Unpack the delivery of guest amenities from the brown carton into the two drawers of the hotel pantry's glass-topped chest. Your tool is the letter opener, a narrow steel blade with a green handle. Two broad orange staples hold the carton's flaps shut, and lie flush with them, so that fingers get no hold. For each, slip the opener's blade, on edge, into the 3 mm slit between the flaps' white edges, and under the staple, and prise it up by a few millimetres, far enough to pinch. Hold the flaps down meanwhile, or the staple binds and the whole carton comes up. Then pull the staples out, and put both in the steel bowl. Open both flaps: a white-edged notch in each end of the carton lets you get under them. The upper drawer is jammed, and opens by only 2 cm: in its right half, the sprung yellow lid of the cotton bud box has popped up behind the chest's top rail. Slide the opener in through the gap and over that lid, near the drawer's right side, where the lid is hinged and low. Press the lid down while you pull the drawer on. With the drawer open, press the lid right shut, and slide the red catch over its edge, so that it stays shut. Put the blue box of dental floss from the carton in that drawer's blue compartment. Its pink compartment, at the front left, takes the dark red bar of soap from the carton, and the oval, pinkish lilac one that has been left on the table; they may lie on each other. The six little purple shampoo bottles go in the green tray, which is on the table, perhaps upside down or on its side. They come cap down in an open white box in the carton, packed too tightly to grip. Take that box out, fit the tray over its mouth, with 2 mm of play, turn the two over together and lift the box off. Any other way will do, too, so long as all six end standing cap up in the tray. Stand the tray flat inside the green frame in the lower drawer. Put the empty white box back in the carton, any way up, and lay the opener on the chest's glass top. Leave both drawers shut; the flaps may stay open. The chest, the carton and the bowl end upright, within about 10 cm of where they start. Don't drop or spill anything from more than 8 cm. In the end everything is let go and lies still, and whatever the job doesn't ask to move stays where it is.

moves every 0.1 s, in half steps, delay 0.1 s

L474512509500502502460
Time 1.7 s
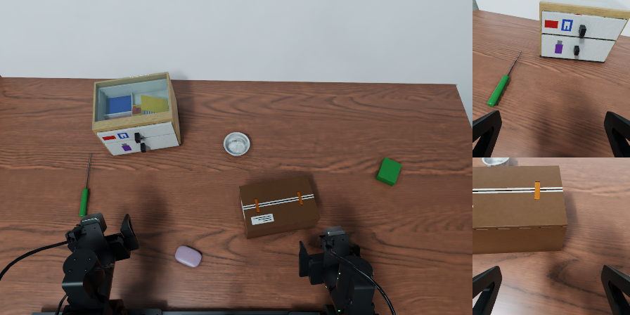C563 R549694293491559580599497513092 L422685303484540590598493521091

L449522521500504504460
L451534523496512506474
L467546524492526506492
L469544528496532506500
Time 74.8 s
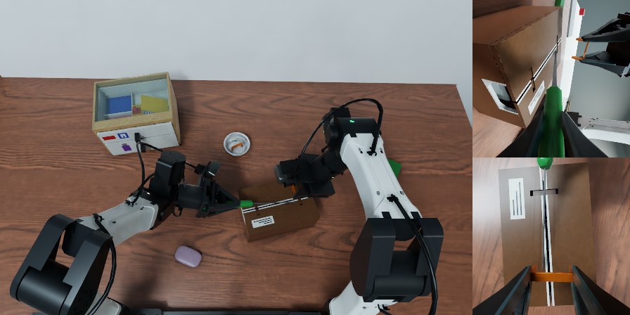C563 R533683321455589490481502598037 L500685314595530494530405505015

R561572487486500463490 L499524488502506506490
R563574487486498463490 L499524488500504506490
R565574486488498461490 L499522488496504506490
R565574486488498461490 L499522488494502504490
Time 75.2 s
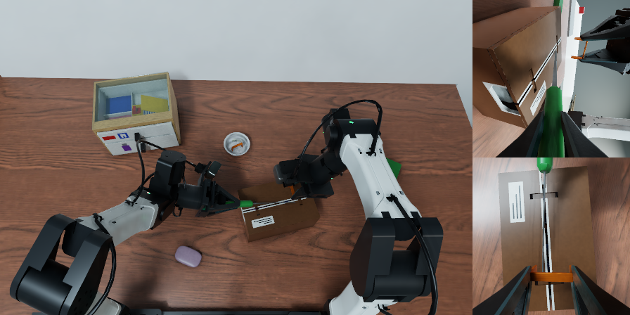C563 R532684321454588490482502598037 L500685314595531494531405499015

R565566486486498461490 L499522488494502504490
R560554491488498463490 L499522486492502504490
R556544493492498466490 L499522486492502504490
R550530495496498470490 L499522488492500504490
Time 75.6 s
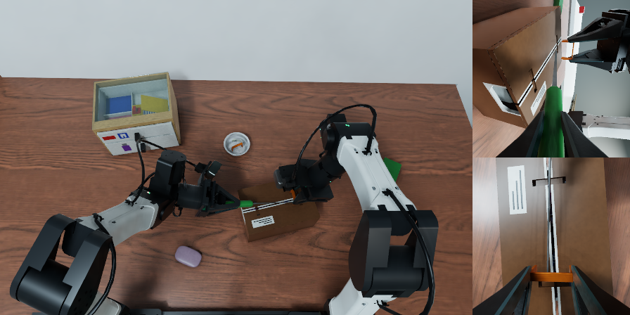C563 R534688320457589486482507598037 L500685314595531494531405498015

R542518498499498474490 L497522490492500504490
R534514500499498478490 L497522490492500504490
R528512500499498482490 L497520490492500504490
R520508501501498488490 L497520490492500504490
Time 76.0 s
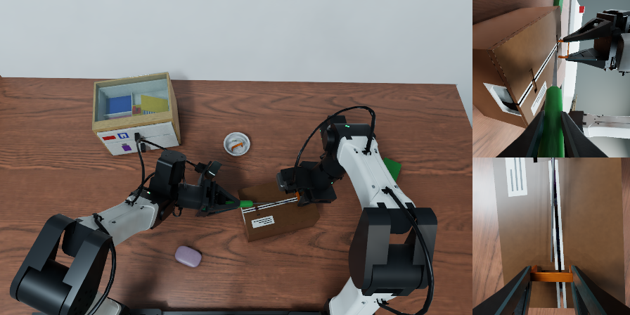C563 R538692319465592484482510598037 L500685314595531494531405498015

R514502501502498492490 L497520490492500504490
R508500502 L497520490490500505490
R508500502 L497520490490500505490
R506500502 L497520490490500505490
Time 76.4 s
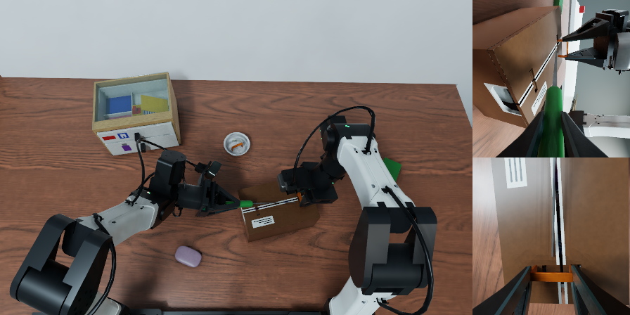C563 R539692319467593484482511598037 L500685314595531494531405497015

R506500502 L497520490490500505490
R506500502 L497520490490500505490
R506500502 L497520490490500505490
R506500502 L497520490490500505490
R506500502 L497520490490500505490
R506500502 L497520490490500505490
R506500502 L497520490490500505490
R504500500 L497520490490500503490
R504500500 L497520490490500503490
R504484500 L502502492490500497490
R504466500 L506484492489502491490
R498438508502504498490 L510466493489504485490
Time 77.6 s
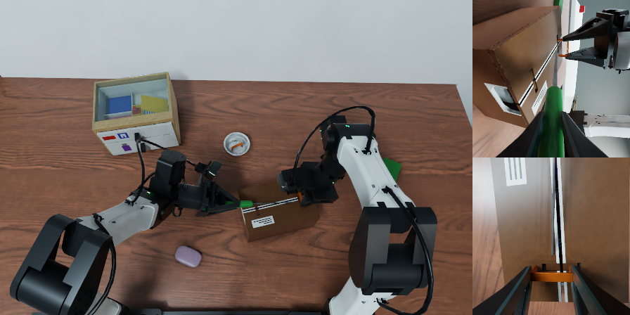C563 R540692319470594484482511598037 L500686314595531494531405498016

R479412517504508508490 L514450493489506481490
R450430543509522512490 L514452493493508480490
R429462558511536513490 L511456489497512482490
R432482540503532514490 L511456483499516484490
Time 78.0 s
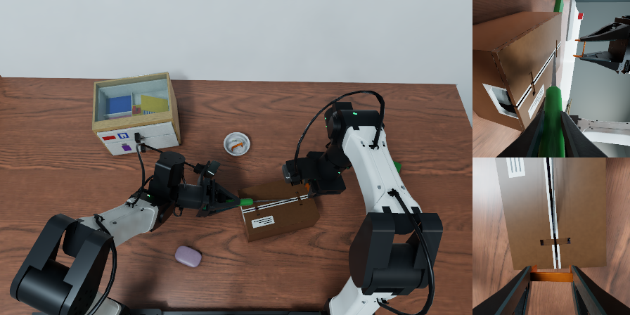C563 R542683323475596488487509599037 L500685315595530497530405505015

R426496538499538516490 L483454473505512484490
R423504548499542518490 L456452464507506484490
R426502542499536518490 L454452458507508484490
R422504540497538518490 L446444463513506481490
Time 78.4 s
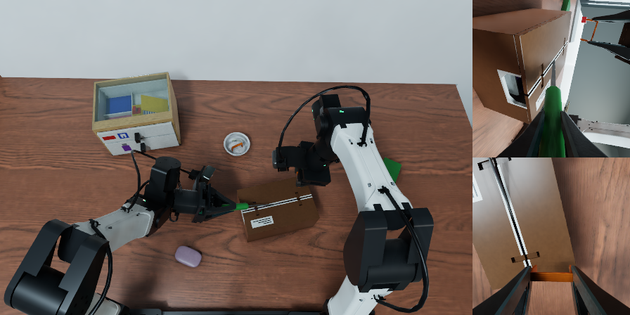C563 R536685331476597497503504600037 L496688312595532499532406513015

R419504549499542518490 L444428465523508477490
R424502540499536518490 L456424468525510475490
R424506538497540518490 L454428466527510475490
R420508546499542518490 L446434461523508477490
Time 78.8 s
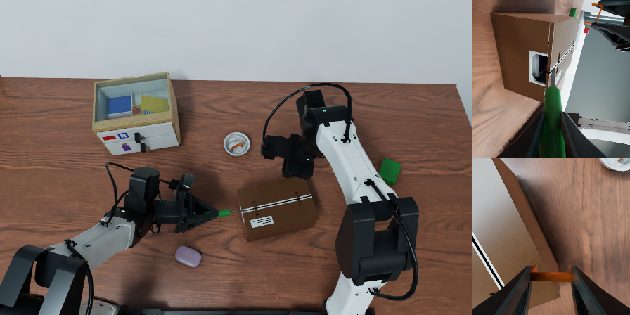C563 R530688339475597505521500598037 L485688309594534506532407517015

R426506536497536518490 L454436466523510477490
R424508536495538516490 L462432470531512476490
R420508546499542516490 L456434470531510476490
R428504540499534516490 L469432480533510476490
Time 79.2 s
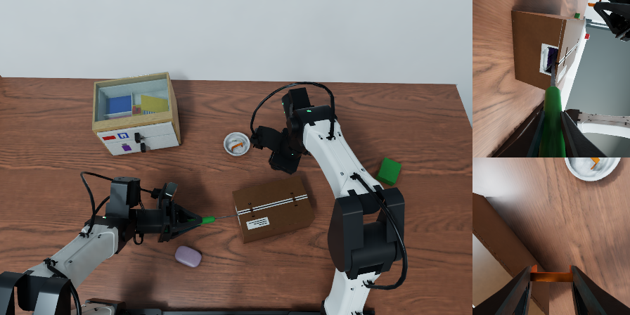C563 R524691345477597511536498593037 L476689304593536510533408521015

R426508536497536516490 L473434491541508476490
R422510546499540516490 L470434496539506478490
R428504538499532516490 L478432501539504478490
R426510536497534516490 L479434513547504479490
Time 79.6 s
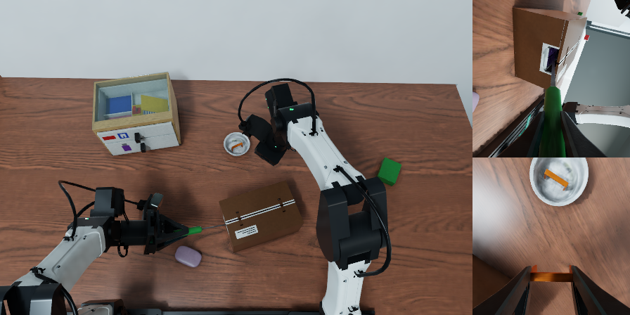C563 R517694355480596520555494583037 L468688297593535510531409526015

R422510544499540516490 L473436516543502480490
R430506538501532516490 L479436523543502480490
R426512536499534516490 L488456537551504481490
R424512542501538516490 L492470544549504481490
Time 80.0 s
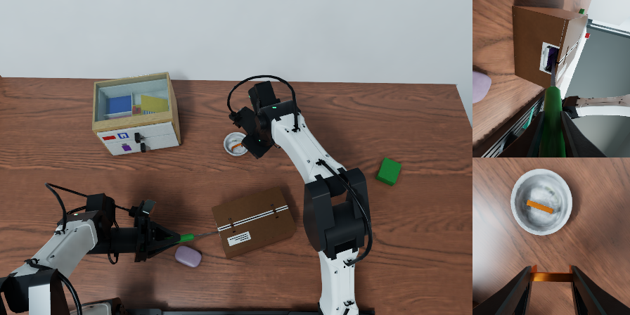C563 R511697363484595526569492572037 L464689293593535509531409526015

R430508538501530516490 L494470544541502480490
R431516528499528516490 L499478548537502482490
R435518526499526516490 L501486550535504486490
R435518526499524514490 L503490550531504488490
